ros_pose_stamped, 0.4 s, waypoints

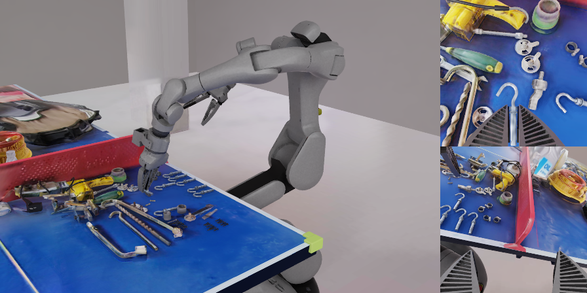R 367 -254 196, 75 4 -66, 34 -87 34, 119. L 659 83 52, 21 -31 -93, -83 -55 0, 12. Camera 957 1689 795, -32 -88 -34, -94 34 0
right_pose: {position: {x: 0.3670, y: -0.2537, z: 0.1963}, orientation: {x: 0.879, y: 0.235, z: 0.405, w: 0.086}}
right_gripper: {position: 0.1191}
left_pose: {position: {x: 0.6590, y: 0.0830, z: 0.0523}, orientation: {x: 0.865, y: -0.464, z: 0.167, w: 0.089}}
left_gripper: {position: 0.0122}

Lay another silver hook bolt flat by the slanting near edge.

right_gripper: {position: 0.1190}
left_pose: {position: {x: 0.6480, y: 0.0852, z: 0.0623}, orientation: {x: 0.895, y: -0.405, z: 0.171, w: 0.079}}
left_gripper: {position: 0.0000}
